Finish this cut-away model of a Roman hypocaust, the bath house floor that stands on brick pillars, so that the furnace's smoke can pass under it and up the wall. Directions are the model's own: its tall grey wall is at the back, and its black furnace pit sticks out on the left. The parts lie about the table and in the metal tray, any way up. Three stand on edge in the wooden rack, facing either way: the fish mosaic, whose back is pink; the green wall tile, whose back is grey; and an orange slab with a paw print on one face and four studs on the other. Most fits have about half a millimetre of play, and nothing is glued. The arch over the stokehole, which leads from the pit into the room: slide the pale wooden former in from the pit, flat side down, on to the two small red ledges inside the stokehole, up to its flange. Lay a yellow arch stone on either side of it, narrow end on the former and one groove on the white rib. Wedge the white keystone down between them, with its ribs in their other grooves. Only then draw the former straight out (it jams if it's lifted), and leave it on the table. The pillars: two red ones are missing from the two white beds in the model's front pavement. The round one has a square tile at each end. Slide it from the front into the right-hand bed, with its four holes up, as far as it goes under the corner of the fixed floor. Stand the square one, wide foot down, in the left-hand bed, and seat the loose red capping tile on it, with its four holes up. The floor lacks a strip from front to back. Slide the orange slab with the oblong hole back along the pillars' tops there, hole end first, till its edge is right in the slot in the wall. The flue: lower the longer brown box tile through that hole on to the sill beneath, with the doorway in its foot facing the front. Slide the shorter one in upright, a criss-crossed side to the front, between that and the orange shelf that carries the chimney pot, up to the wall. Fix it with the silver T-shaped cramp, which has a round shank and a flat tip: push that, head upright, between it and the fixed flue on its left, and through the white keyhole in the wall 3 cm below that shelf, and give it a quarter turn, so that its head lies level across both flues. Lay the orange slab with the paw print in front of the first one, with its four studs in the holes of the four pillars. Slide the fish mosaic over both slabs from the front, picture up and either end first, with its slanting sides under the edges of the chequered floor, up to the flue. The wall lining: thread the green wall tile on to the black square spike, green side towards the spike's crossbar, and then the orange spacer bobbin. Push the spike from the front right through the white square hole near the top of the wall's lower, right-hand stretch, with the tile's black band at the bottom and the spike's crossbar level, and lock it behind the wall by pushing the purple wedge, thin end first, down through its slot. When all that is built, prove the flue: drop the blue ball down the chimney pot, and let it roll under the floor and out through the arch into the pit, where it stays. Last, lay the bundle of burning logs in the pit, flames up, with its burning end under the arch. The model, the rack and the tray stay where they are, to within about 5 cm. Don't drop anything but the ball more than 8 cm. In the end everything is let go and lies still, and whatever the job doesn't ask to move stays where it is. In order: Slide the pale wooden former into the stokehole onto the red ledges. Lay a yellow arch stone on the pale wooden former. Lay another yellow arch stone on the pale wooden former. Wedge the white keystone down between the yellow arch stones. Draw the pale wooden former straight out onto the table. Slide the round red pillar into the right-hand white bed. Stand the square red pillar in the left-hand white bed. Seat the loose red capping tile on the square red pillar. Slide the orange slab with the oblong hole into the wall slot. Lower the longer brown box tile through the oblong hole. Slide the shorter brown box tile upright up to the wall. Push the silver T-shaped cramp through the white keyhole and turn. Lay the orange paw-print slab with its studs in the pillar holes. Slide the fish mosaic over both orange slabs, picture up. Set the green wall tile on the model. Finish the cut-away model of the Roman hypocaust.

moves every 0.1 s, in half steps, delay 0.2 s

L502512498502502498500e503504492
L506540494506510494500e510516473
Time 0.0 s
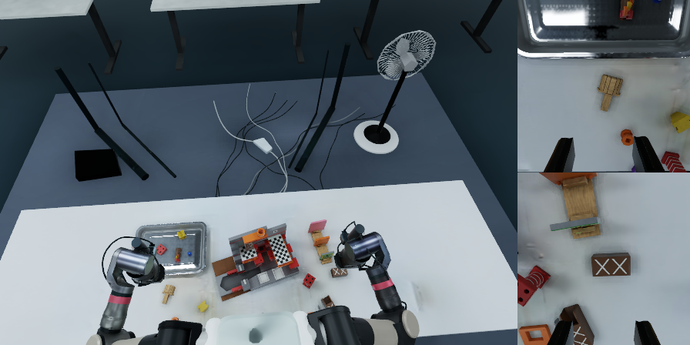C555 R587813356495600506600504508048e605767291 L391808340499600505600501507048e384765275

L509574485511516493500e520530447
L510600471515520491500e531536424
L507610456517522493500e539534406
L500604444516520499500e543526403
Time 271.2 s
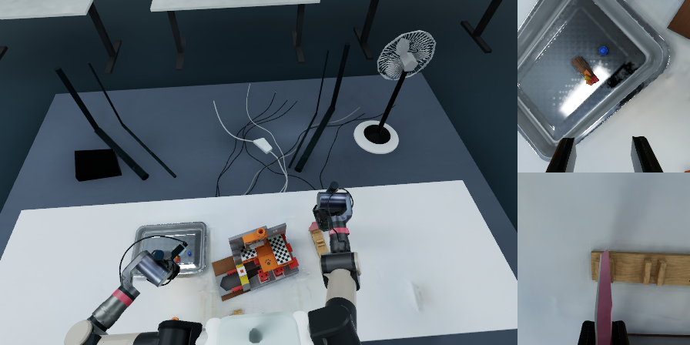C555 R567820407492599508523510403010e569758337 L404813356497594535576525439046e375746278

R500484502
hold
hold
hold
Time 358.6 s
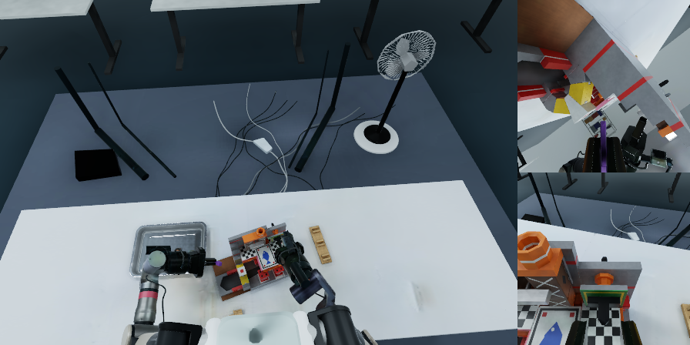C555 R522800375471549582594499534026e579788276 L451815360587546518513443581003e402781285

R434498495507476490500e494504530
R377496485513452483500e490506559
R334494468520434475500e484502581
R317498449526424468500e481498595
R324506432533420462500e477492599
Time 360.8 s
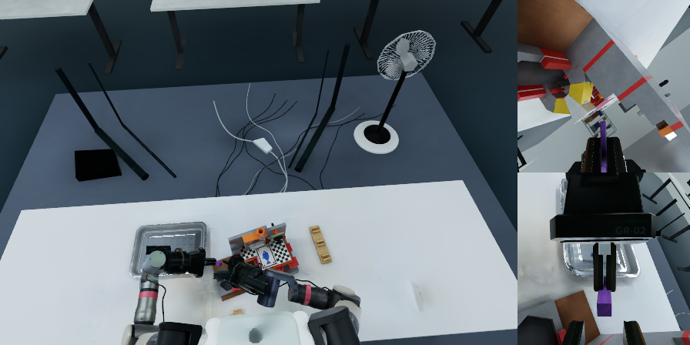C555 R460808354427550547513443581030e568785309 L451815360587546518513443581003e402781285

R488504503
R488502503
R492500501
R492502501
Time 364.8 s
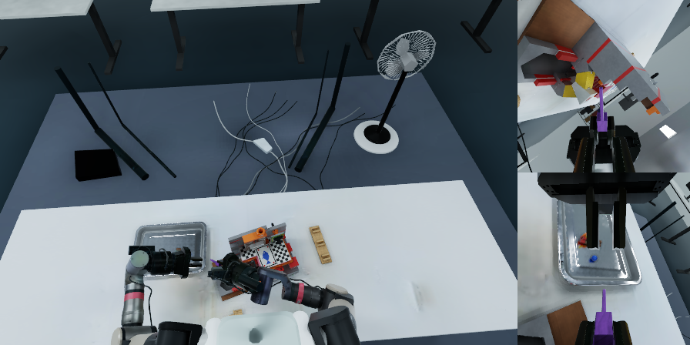C555 R454811357427549547513442581013e563785311 L436807357587546518514443581014e395776283

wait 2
R497492514498502502490e497496510
R491470545494506506490e488482535
R480436585489512509490e471464566
R470398610487516513490e458446587
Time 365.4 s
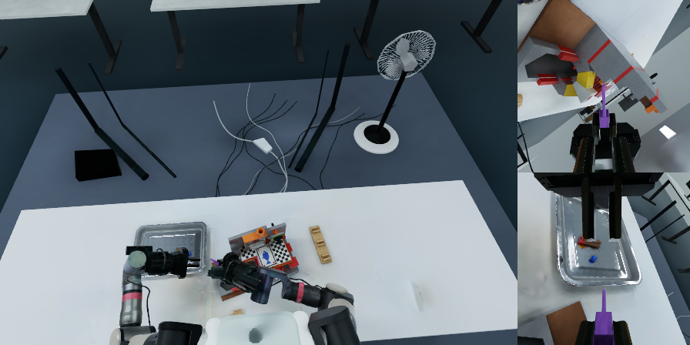C555 R454809360427549547516445582013e561783315 L435807357587546518513443581014e395776282

R460366613485516519490e449430595
R455346599483512521490e448418589
R455346575483510521490e451418575
R460364549487506519490e458428555
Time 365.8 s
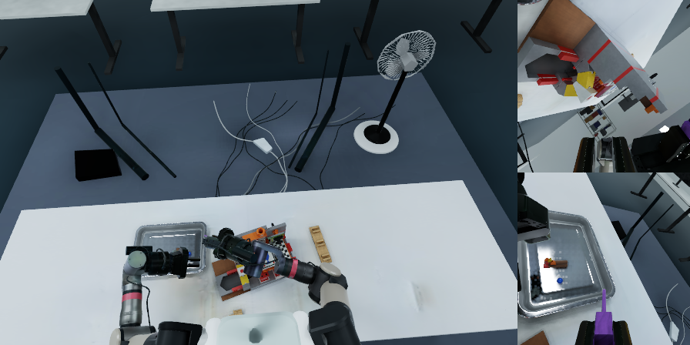C555 R447785381426547549531459586013e554772329 L435807357587546518513443581014e395776282

R474410524491502511490e474454532
R489462509e489480513
R496492502
hold
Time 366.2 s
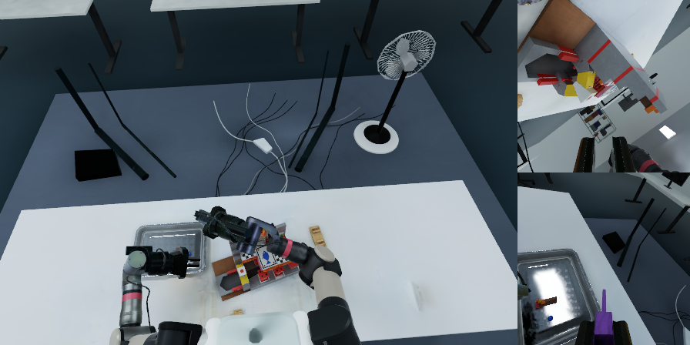C555 R442766388423543548537468587013e548761338 L435807357587546518513443581014e395776282

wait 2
R504514502496502498490e500498502
R521546517483508487490e501488508
R550586536468518472490e503472516
R585608550457528461490e504458524
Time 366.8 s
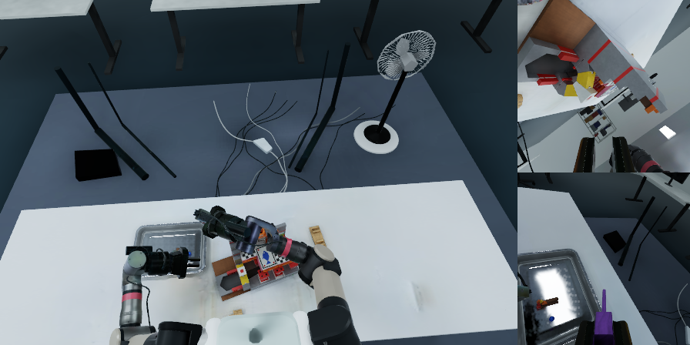C555 R443770389426549547537472588013e548759340 L435807357587546518513443581014e395776282

R618614554449538454490e506446526
R651600555445550454490e506438528
R671572546443558456490e506432526
R680536535445562458490e506430523
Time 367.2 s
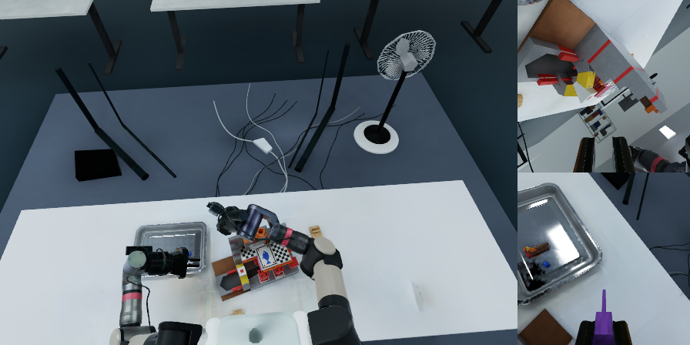C555 R466794398458583537556491583013e548750344 L435807357587546518513443581014e395776282

R669502520450564466490e505430518
R646476506458560475490e507436515
R620464500465552482490e505444510
R586462496475540488490e504456506
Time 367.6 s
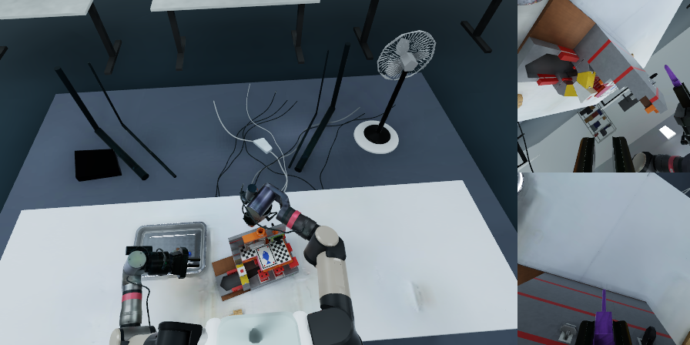C555 R500797402493599511586500552013e550737348 L435807357587546518513443581014e395776282

R550474498484524493490e502474502
R520488499494510498490e500490502
hold
hold
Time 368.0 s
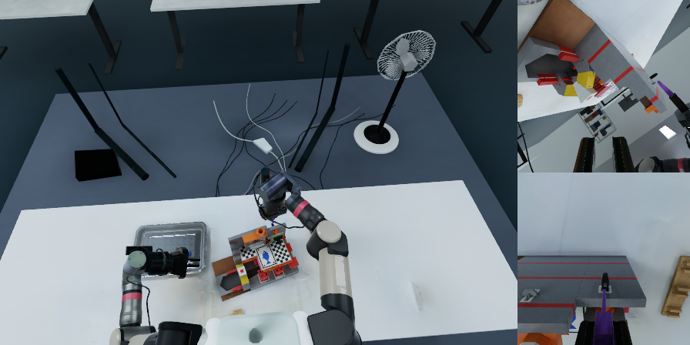C555 R512792401500600499594500534013e550731349 L435807357587546518513443581014e395776282

hold
hold
R502508498
R502516496496500500490
R502520496
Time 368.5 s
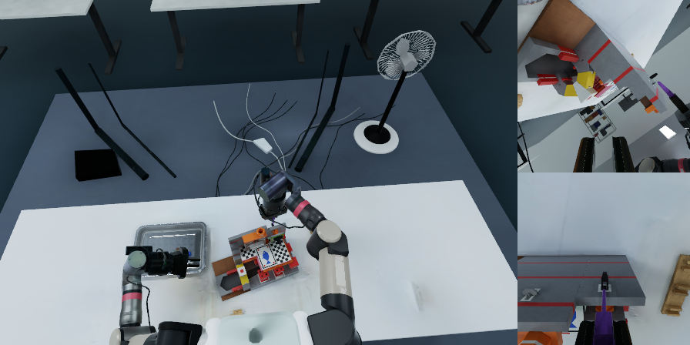C555 R512792401500600499594501534013e550731349 L435807357587546518513443581014e395776282

R500520494496500498490
R500516496
R500512498
R500510500
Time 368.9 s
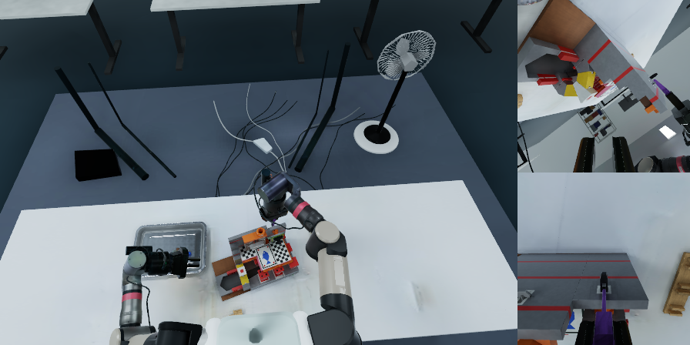C555 R513796400500600496594501534013e549732349 L435807357587546518513443581014e395776282

R500510500
R498510500
R500510500
R500514500
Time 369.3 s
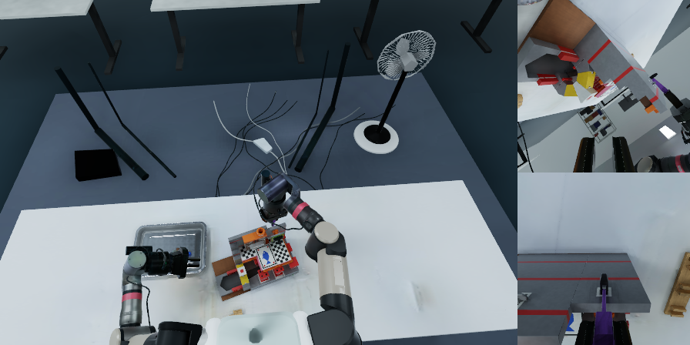C555 R513797400500600497594501533013e549733349 L435807357587546518513443581014e395776282

R500518500e498498500
R500520498e498498500
R502510500
R500508500
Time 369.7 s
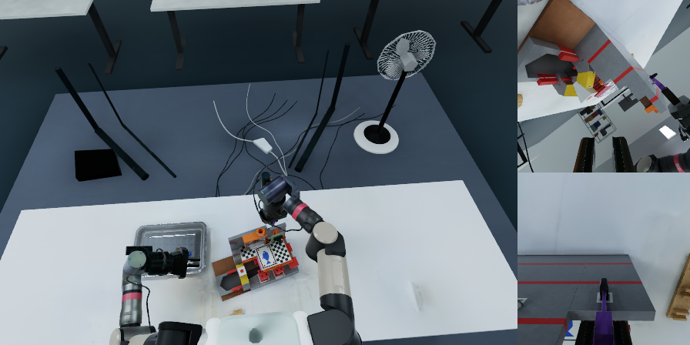C555 R513800400500600497594501534013e549733349 L435807357587546518513443581014e395776282

R500512500
R500514498
R500514498
R500512498
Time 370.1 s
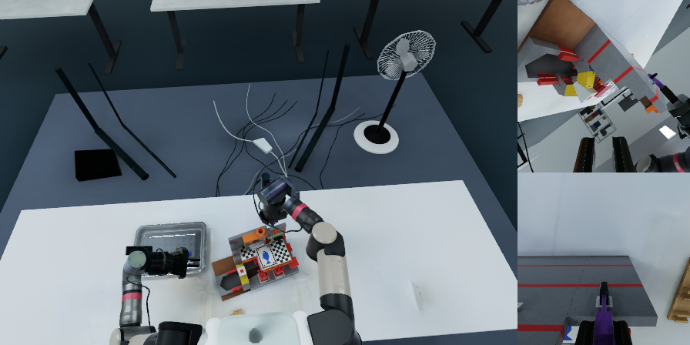C555 R513802400500600497594501533013e549734348 L435807357587546518513443581014e395776282

R500512498
R500510498
R500510498
R500510498
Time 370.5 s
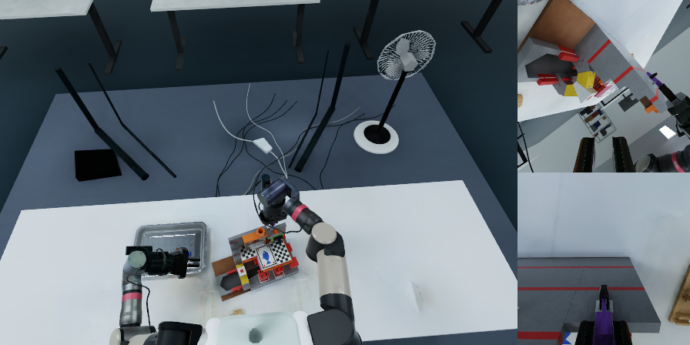C555 R513804400500600497594501533013e549735348 L435807357587546518513443581014e395776282

R500508498
R500510498
R500512498
R500512498
R500514498
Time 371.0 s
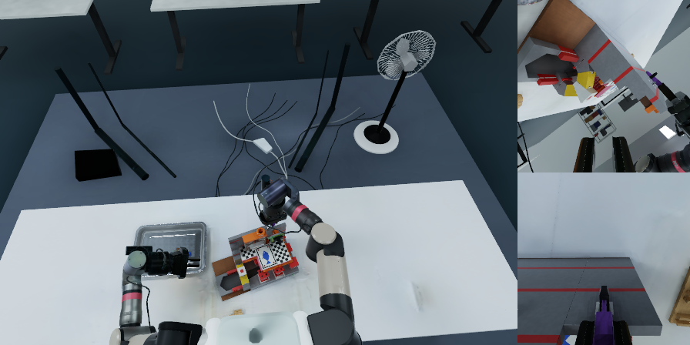C555 R513804400500600497594501533013e548735348 L435807357587546518513443581014e395776282

R500500500
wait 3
R500502500500500500514
R500502500500500500508
R500500500500500500505
hold
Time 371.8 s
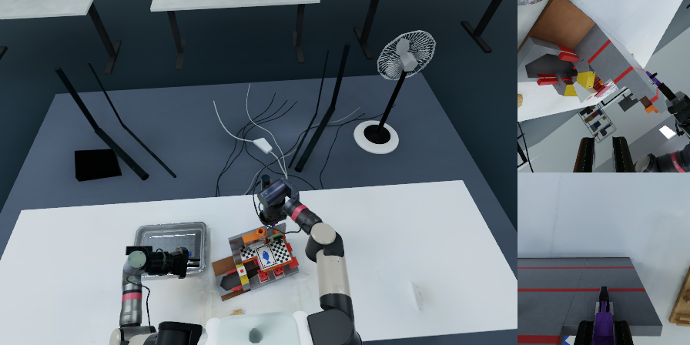C555 R513804400500600497594501533022e548735348 L435807357587546518513443581014e395776282

hold
hold
R500492500
R500484500
R500478502
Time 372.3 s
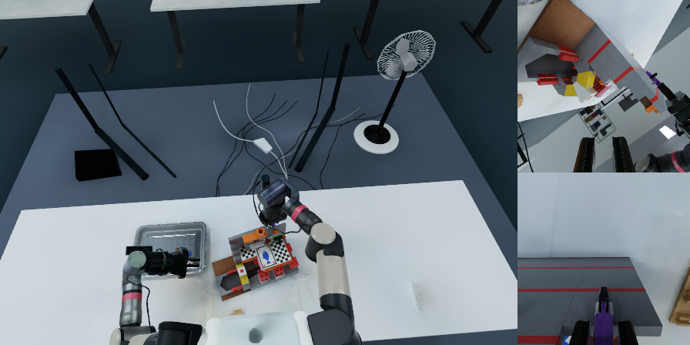C555 R513804400501600496594501534021e548735348 L435807357587546518513443581014e395776282

R500476502
R500476500
R500478500
R500480502
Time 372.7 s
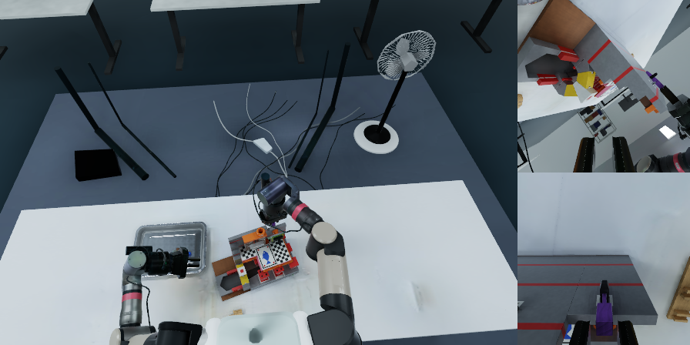C555 R513800400501600496594501534021e549733349 L435807357587546518513443581014e395776282

R500494502502500500479
R500506500504500500479
R502508498504500500491
R504508500
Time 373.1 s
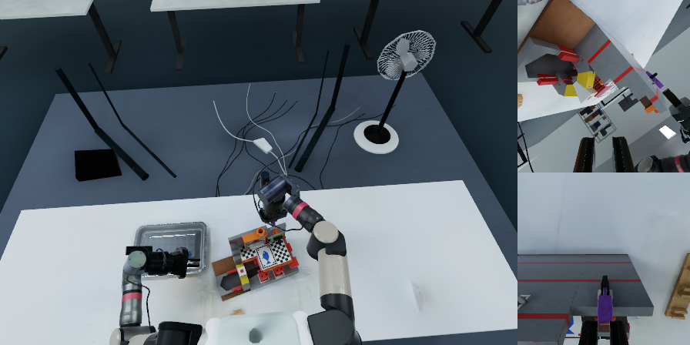C555 R512799400500600498594500534000e550732349 L435807357587546518513443581014e395776282

R502510502
R502512500
R500510498
R500510500
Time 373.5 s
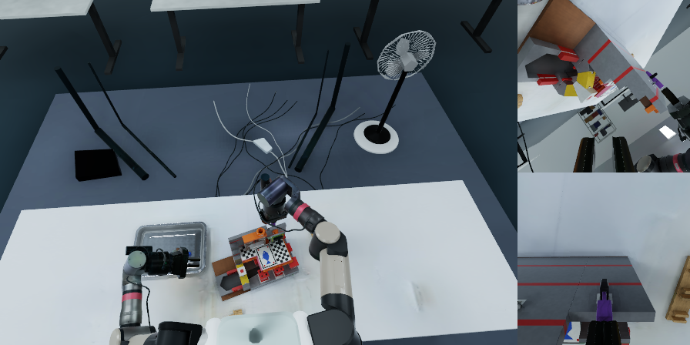C555 R513800400500600499594500534000e551733349 L435807357587546518513443581014e395776282

R500508500
R502506500
R502506500
R502508500
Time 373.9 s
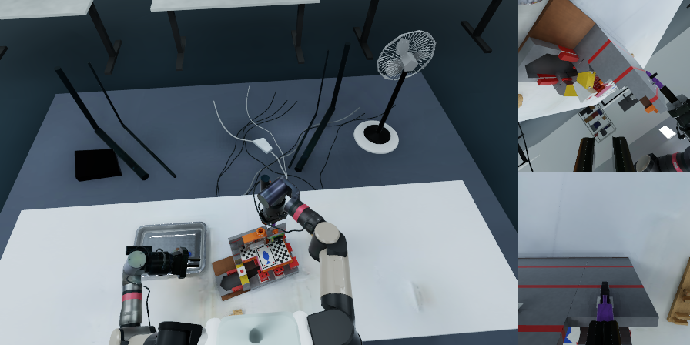C555 R513802400500600499594500534000e551734349 L435807357587546518513443581014e395776282

R500508500
R500506500
R500506500
R502508500
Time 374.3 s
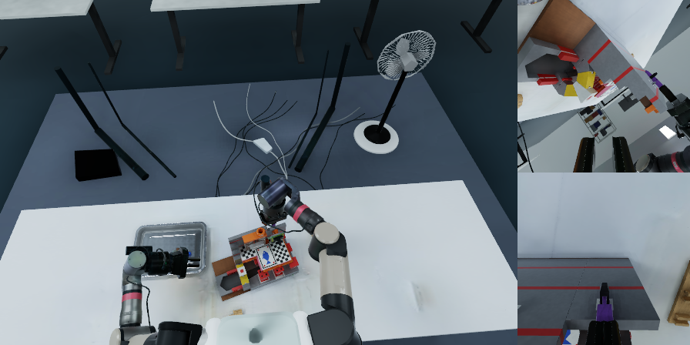C555 R513803400500600499594500534000e551734348 L435807357587546518513443581014e395776282

R502508500
R502510500
R502512500
R502514500
R500500500
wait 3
R500456500
R500412500
R500430506
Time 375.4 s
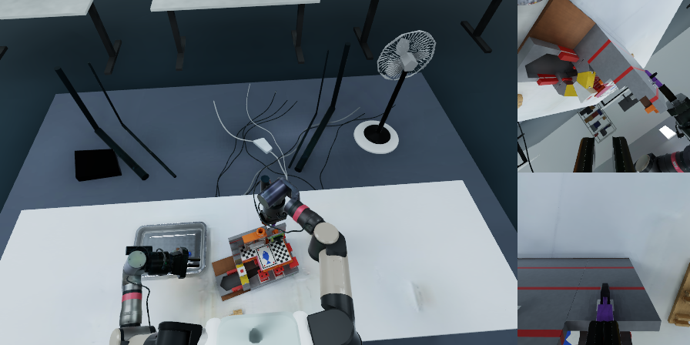C555 R513801399501600498594500534000e551733349 L435807357587546518513443581014e395776282

R500476504
hold
hold
R522502502498504502500e518502499
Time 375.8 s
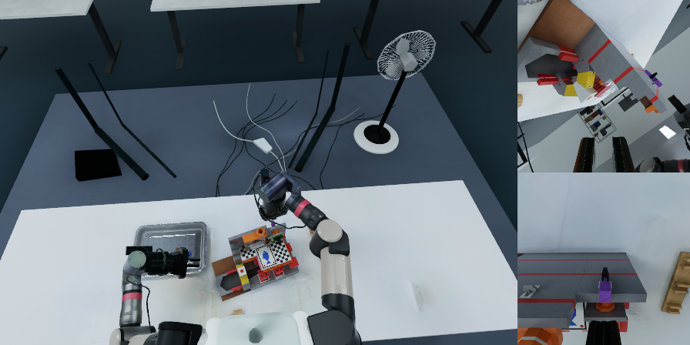C555 R512792400500600499594500534000e555730349 L435807357587546518513443581014e395776282

R580512506498516504500e565512494
R650522506498532504500e618520482
R701524498498540502500e649518464
R710514485500540498500e648508448
R684504475502534496500e624500443
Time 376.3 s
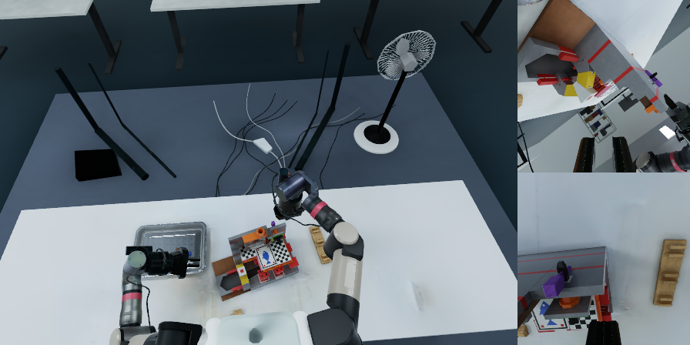C555 R538795400498600497599503516000e570731345 L435807357587546518513443581014e395776282

R620498478502522496500e579496457
R549500489502510498500e531496480
R508500499
hold
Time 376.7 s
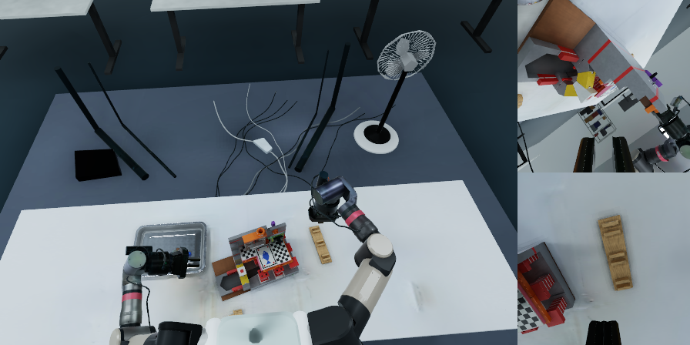C555 R564795396500600499600500499000e589732338 L435807357587546518513443581014e395776282

hold
hold
L504508504498500502500e502500506
L509530513495504512500e504498522
L516558523490508523500e509496543
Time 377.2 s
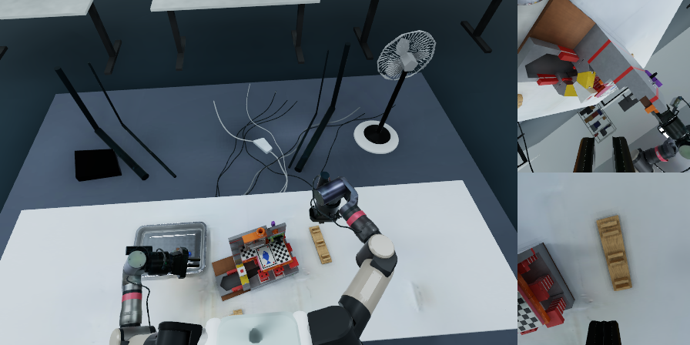C555 R564795396500600499600500499000e589731337 L435808357587547518514443581014e395776284

L518578531488512533500e514492563
L511592537487514545500e517486575
L495596542488516555500e520478584
L471588546492518564500e524470586
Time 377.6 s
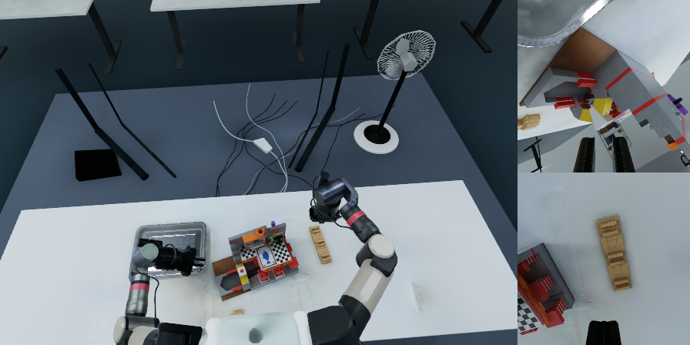C555 R564795396500600499600500499000e590731337 L438824362574567507532456584014e398774294

L446572552495518570500e526464584
L426550557501516570500e527460578
L416526560505514567500e523460566
L414506558506512559500e522462556
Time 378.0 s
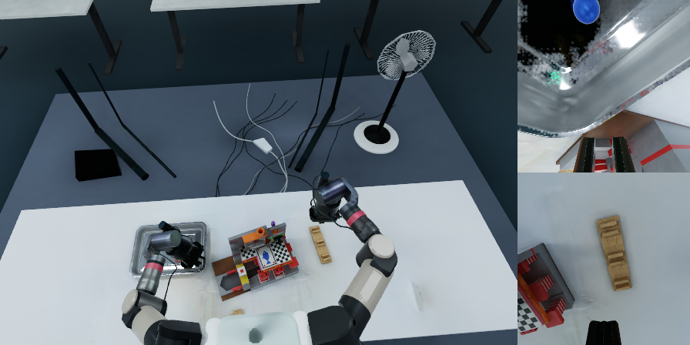C555 R564795396500600499600500499000e590731337 L427840372533594497557482580014e402768310

L428492549507510545500e519468543
L456490533504506526500e510480525
L483494515501502512500e505492510
L498498506
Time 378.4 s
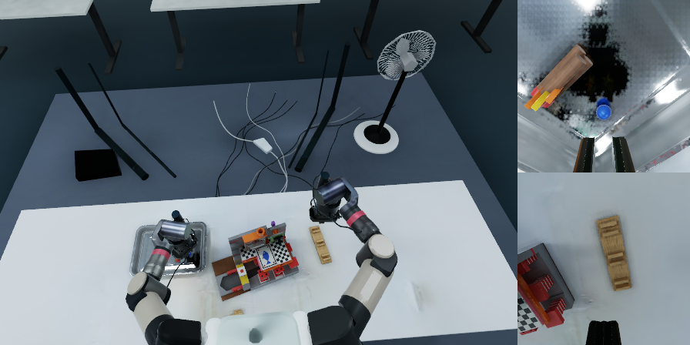C555 R564795396500600499600500499000e590731337 L412840381501600500566499576014e405762318

hold
hold
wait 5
L502508498500500500520
L502516498500500500520
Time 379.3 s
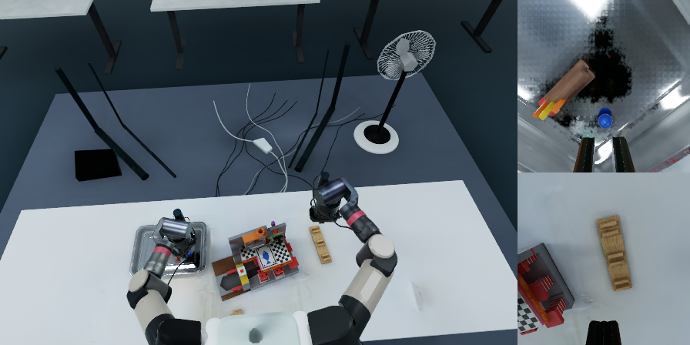C555 R564795396500600499600500499000e590731337 L412840382500600500566500575014e406762320

L502520500500500500512
L502520500
L504520500
L502520500
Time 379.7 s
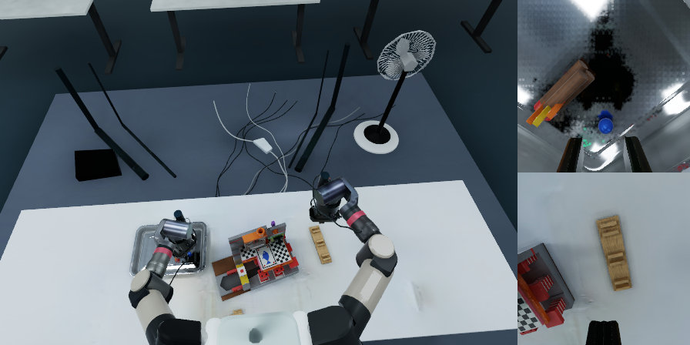C555 R564795396500600499600500499000e590731337 L413843382500600500566501575033e408763320

L502520500
L502518502
L502518500
L500516500
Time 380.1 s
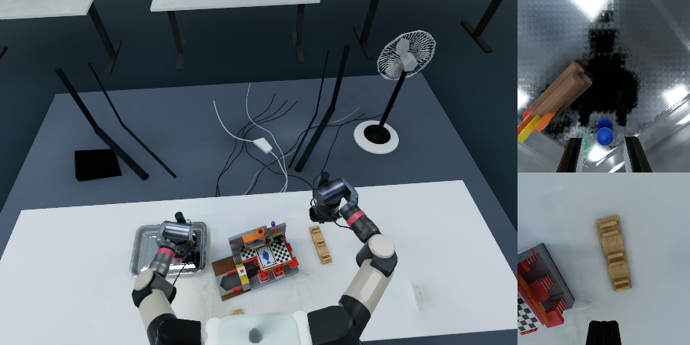C555 R564795396500600499600500499000e590731337 L413847382500600500566501575033e410764321

L500516500
L502514502
L502512502
L500508502
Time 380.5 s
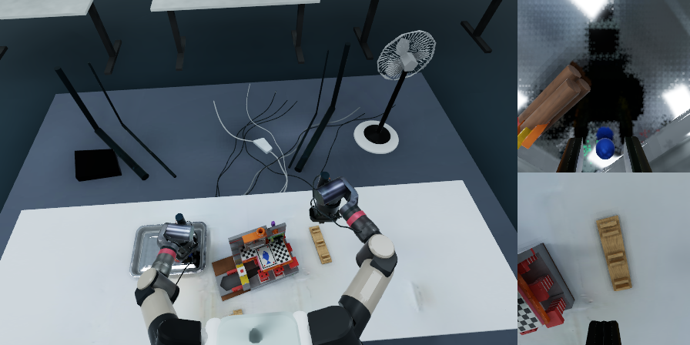C555 R564795396500600499600500499000e590731337 L413850382500600500566501575033e412764321

L500504500500500498467
L500502500500500498466
L500502498500500500480
L500502500500500500486
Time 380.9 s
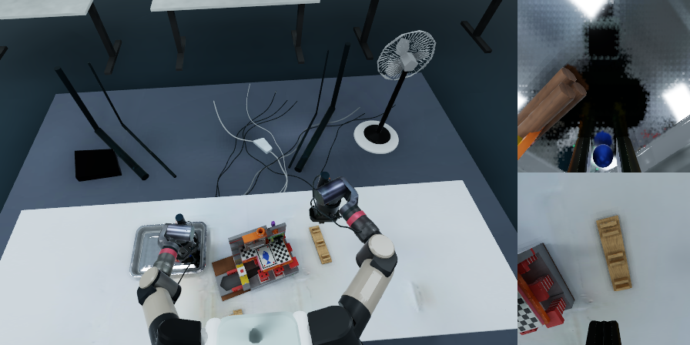C555 R564795396500600499600500499000e590731337 L413851382500600500566500575015e413764322

L500502500500500500486
L500502498500500500486
L500494498
L500486500
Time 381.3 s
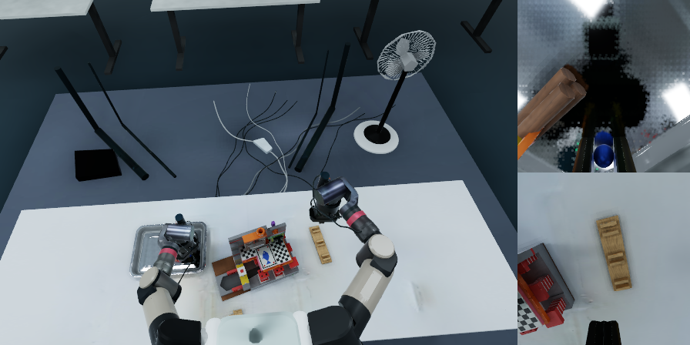C555 R564795396500600499600500499000e590731337 L413851382500600500566500575015e413764322

L498480502
L498478500
L498478500
L498486500
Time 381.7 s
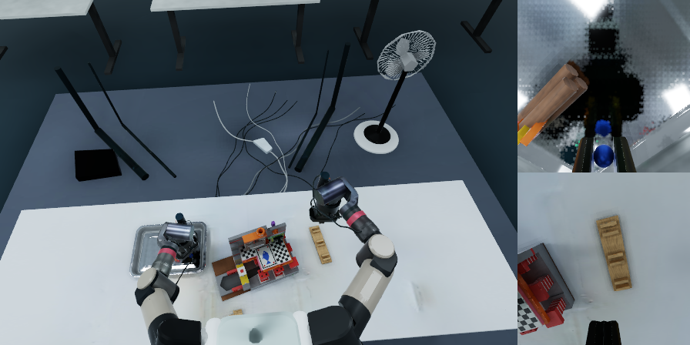C555 R564795396500600499600500499000e590731337 L413848382500600500566500575015e411764321

L500494502
hold
hold
hold
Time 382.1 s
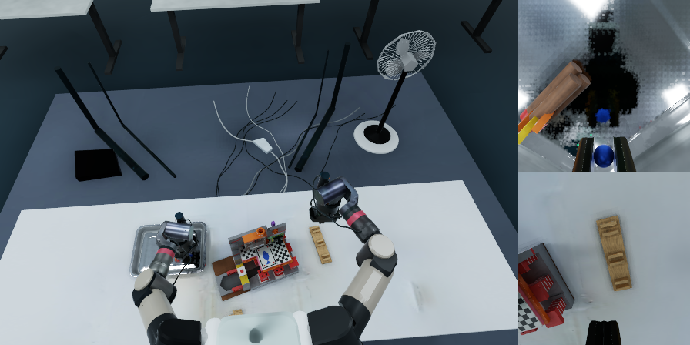C555 R564795396500600499600500499000e590731337 L413847382500600500566500575015e411762322

hold
L535474522504506494490e505492508
L620410569511522483490e524472534
L717326605522544473490e548442563
L659370573517534481490e535456545
L671346546517542483490e543444547
L705304516515556485490e557422552
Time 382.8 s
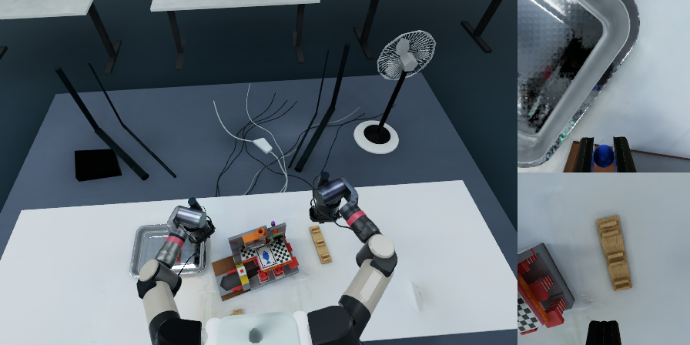C555 R564795396500600499600500499000e590731337 L443822397515598509579483559015e416755329

L661342519519544487490e545440539
L607384489512534497490e532452524
L582412478508530501490e527460518
L563434490510520497490e519472511
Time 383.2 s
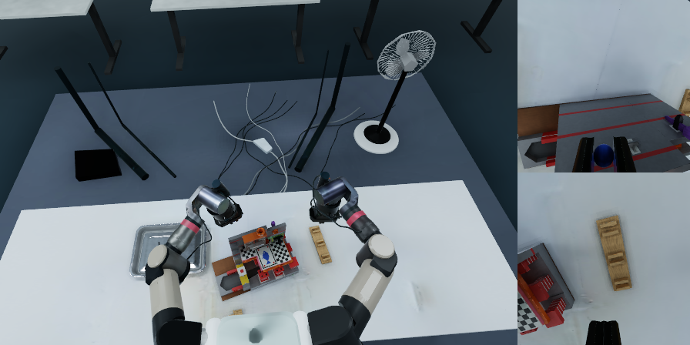C555 R564795396500600499600500499000e590731337 L472794397524597510591474533015e424745336

L508492497
L496504498
L498502500
hold
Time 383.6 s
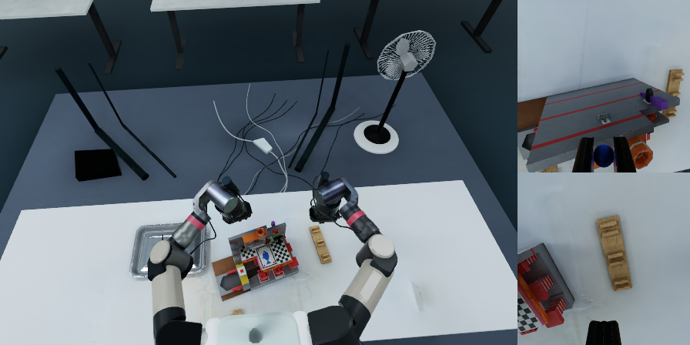C555 R564795396500600499600500499000e590731337 L480786396527596512593471523015e428741338

L542502479496512502490e522494506
L615504434492534503490e561486512
L634504417492538503490e573484513
L571502453496522504490e542490507
L515500491
